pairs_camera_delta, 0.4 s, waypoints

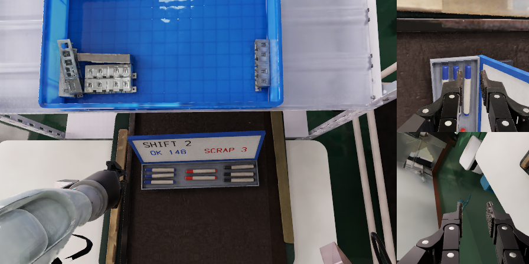R 96 307 426, -93 20 29, 24 -24 94, 23. L -208 126 684, -4 2 100, -4 -100 2, 18. Camera 871, -5 -22 -97

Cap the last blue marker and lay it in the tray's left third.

done
